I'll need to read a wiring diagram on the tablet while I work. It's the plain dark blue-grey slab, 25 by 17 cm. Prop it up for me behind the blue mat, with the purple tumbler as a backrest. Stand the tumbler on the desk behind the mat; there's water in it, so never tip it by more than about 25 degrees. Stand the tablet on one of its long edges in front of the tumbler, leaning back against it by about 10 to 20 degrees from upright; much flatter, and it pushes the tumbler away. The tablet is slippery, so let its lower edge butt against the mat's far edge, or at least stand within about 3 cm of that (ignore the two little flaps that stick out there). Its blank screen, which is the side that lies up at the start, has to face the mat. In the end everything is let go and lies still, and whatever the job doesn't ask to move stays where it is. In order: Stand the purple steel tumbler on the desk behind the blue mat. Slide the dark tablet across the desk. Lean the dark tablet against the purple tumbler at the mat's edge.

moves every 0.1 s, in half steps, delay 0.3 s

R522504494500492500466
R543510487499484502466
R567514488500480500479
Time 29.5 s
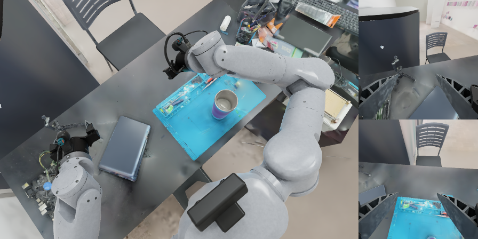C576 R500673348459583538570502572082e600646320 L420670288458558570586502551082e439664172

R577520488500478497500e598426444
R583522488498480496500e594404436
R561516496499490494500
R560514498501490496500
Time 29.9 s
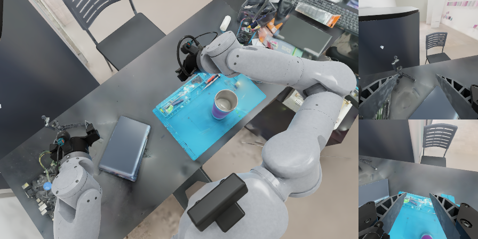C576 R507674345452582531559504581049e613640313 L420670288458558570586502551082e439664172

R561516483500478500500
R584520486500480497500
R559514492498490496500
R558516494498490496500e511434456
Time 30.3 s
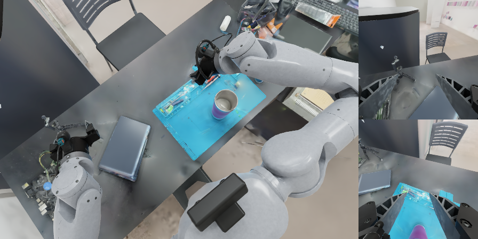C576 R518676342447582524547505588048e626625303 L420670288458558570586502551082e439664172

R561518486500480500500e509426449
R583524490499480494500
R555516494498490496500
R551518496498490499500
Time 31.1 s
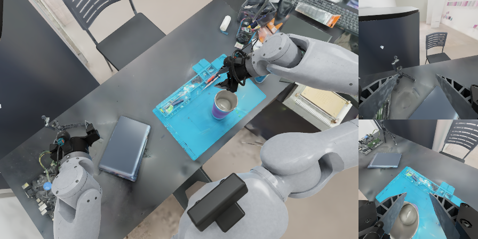C576 R540683336443582508521506598048e632602285 L420670288458558570586502551082e439664172

R532518494498494499500
R529516495498494499500
R524514495
R520512497500496500500
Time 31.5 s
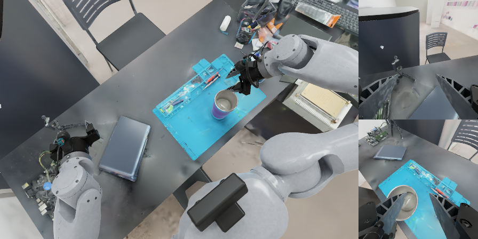C576 R550686334442582502512506599048e632598282 L420670288458558570586502551082e439664172

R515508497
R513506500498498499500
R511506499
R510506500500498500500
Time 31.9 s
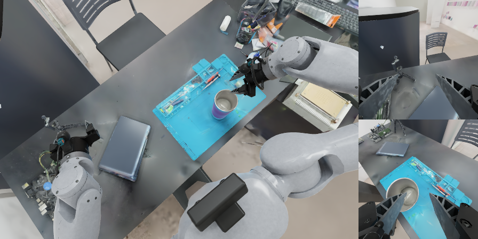C576 R553689333442582500508506599048e632597281 L420670288458558570586502551082e439664172

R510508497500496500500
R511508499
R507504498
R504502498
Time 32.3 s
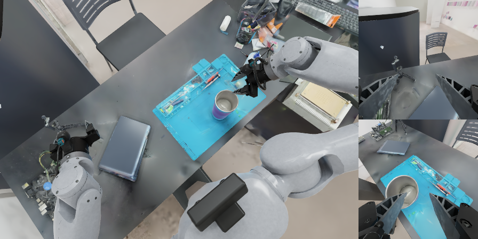C576 R556690333442582498506507600048e632597281 L420670288458558570586502551082e439664172

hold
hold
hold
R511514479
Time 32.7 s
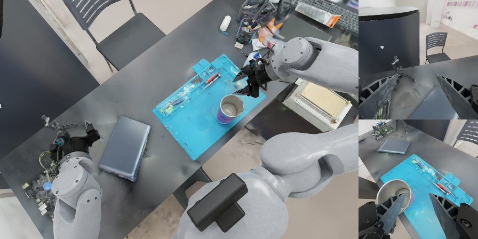C576 R557691333443582498506507600048e632597281 L420670288458558570586502551082e439664172

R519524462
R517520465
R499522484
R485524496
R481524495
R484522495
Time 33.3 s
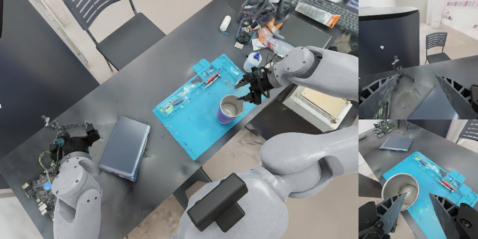C576 R559694328443582498506507600048e632595279 L420670288458558570586502551082e439664172

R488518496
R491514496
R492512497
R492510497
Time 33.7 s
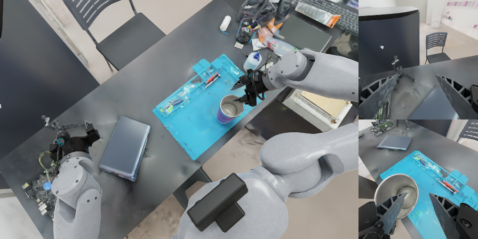C576 R556699328443582498506506600048e632597282 L420670288458558570586502551082e439664172

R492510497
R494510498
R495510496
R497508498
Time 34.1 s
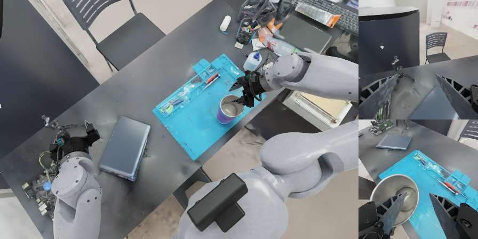C576 R555700327442582498506506600048e632599283 L420670288458558570586502551082e439664172

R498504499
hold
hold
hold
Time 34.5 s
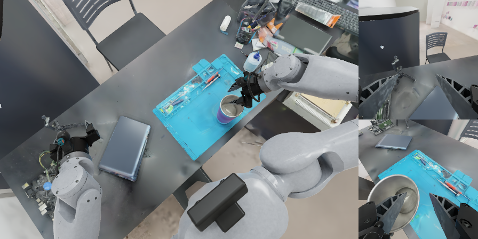C576 R554702327442582498506507600048e632600284 L420670288458558570586502551082e439664172

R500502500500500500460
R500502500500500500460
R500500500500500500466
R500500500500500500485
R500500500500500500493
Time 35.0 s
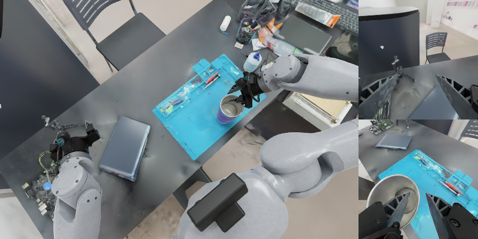C576 R554702327442582498506507600034e632600285 L420670288458558570586502551082e439664172

R500500500500500500493
R500500500500500500493
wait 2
R500488500
R500476500
R497458500
R496448502
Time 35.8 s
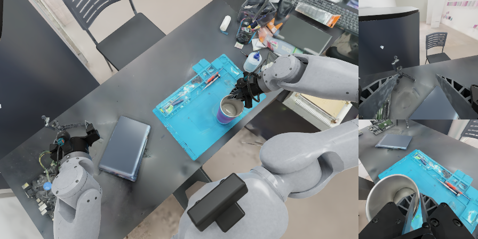C576 R554702327443582498506507600007e632600284 L420670288458558570586502551082e439664172

R498466503
R498486503
R494494501
R494494501
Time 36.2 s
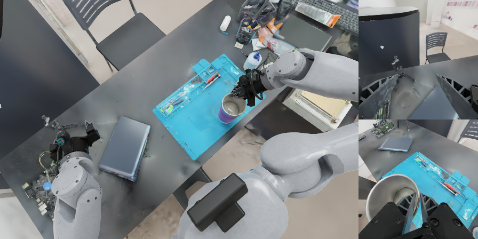C576 R555696326443582497506508600007e632597281 L420670288458558570586502551082e439664172

R494494501
R496496499
hold
hold
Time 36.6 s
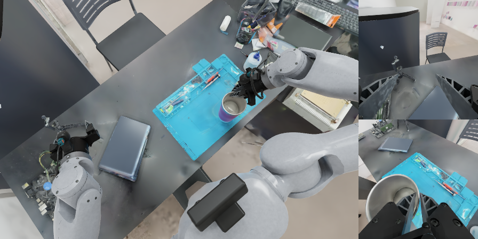C576 R554695327443582498506507600007e632596280 L420670288458558570586502551082e439664172

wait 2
R490500510500504500493
R478500519500508500493
R458500531500514500493
R446498541500520500493
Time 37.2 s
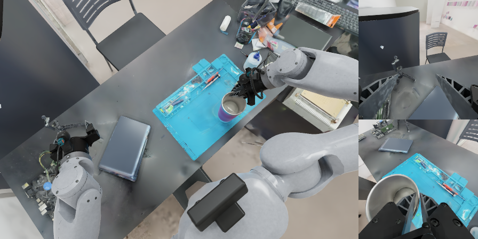C576 R554694327443582498506507600007e632597281 L420670288458558570586502551082e439664172

R448498538500516503493
R446498537500516503493
R444500543500520500493
R440496542502518501493
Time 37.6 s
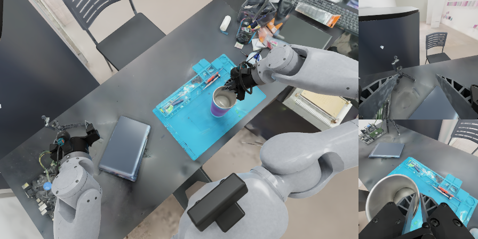C576 R546694334443582504518507598007e632602286 L420670288458558570586502551082e439664172

R437498543500520503493
R436498544500520503493
R438496541500518503493
R436496541500518503493
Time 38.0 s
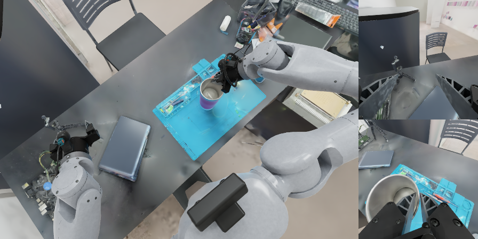C576 R535694342445582513533507594007e631612294 L420670288458558570586502551082e439664172

R434496543502520501493
R434494540500520503493
R434494540500518503493
R434496543500518503493
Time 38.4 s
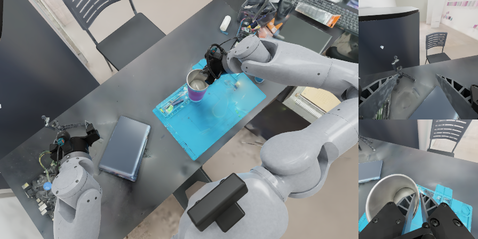C576 R524694352448583522547506588007e626625303 L420670288458558570586502551082e439664172

R434494540502518504493
R432494539500518503493
R433494542500520503493
R434492540500520503493e430526535
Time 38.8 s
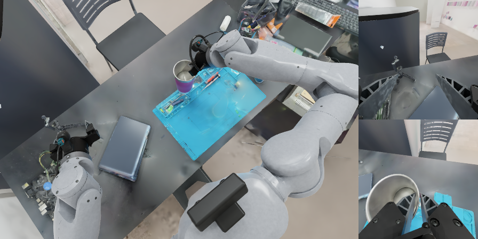C576 R514694359452583529559506581007e618638310 L420670288458558570586502551082e439664172

R434500537500520503493e427514532
R440500542502518501493
R448502535502516501493
R459502521502510501493
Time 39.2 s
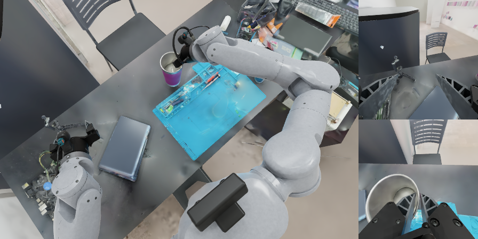C576 R501694369457582537572507569007e603647318 L420670288458558570586502551082e439664172

R474514511
R487524507500502500493e489496504
R495528506e494492505
R498518506500502500493
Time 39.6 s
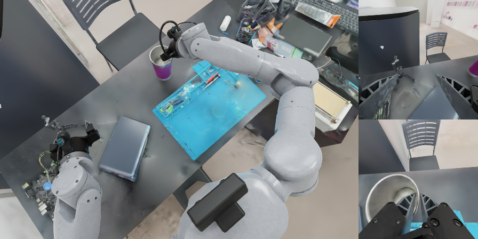C576 R492695375460582541578507562007e592650321 L420670288458558570586502551082e439664172

R498512509
R496514505
R496514502
R496512502501502498493
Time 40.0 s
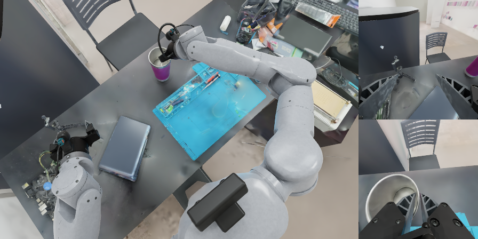C576 R491699376460582541579507561007e591650322 L420670288458558570586502551082e439664172

R498512503
R499512502e498492503
R499510502e499490504
R501500506
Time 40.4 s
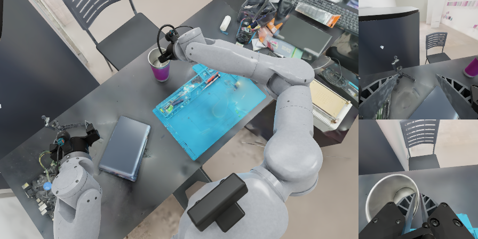C576 R491702376461582542579507561007e590650322 L420670288458558570586502551082e439664172

R502502504
R502502504
hold
hold
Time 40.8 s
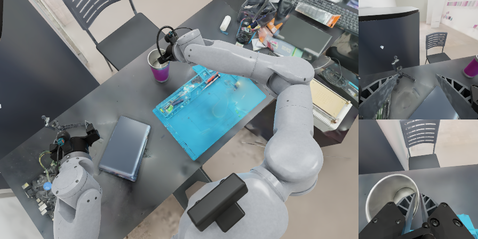C576 R490703376461582542579507561007e590650322 L420670288458558570586502551082e439664172

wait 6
R501500498500502500540 L502512504498496496495
R501498498500502500540 L502524507493492492495
R506488489500498500540 L509540514488486486500e481494541
R511476483500498500527 L510548520488482483500e478492551
R524458478500500500513 L507546518487484485500
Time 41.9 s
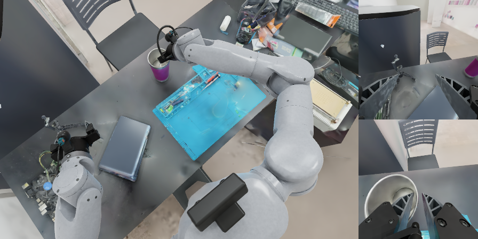C576 R491703377461582543580507560026e590649322 L420672288457560568585502553080e438665174

R535446474500500500505 L508542519489484484500
R534448478 L508532516493486487500e486492537
R547462488 L511534516491490488500e481480531
R562472495 L499534512489488491500
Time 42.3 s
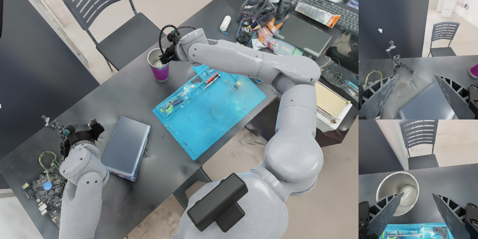C576 R494697373461582542580507560062e594647322 L421682291457571556577497563078e436665183

R570476498 L505534514490486487500
R572480498 L509534514491486486500e490490536
R574482496 L508536516491488488500e481472531
R574482499 L501534511490488490500
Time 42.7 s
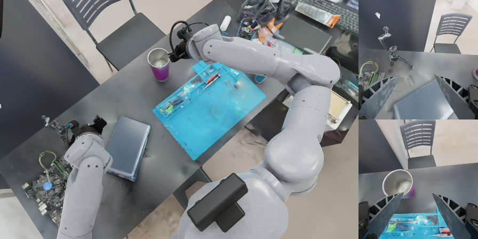C576 R503689371461581543580507560063e604642319 L423689293458578547571495571078e434664191

R574482499 L501534511489486489500
R577482498 L505536514490486487500e486472535
R575482497 L502534514490488490500
R576482500 L505534514490488490500
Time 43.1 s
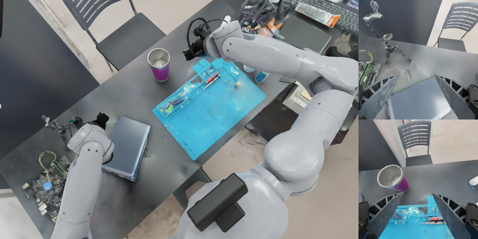C576 R517685371460581542580507560063e615635313 L424697296463585537562494578078e432661198

R574480499 L507536513490486487500e496484538
R574482499 L505534514491486488500
R575482497 L503536515491486488500
R578484497 L507542513490486487500e501486538
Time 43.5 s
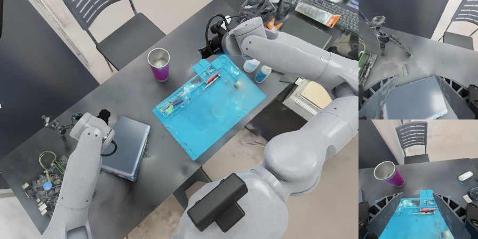C576 R531681370460581542579508560063e625627304 L426705298468591527554494584078e431658205

R575484497 L506540512489486489500e499480537
R575484497 L501544511490488490500
R570484498 L506548512493488490500
R561486499 L507548508492490491500
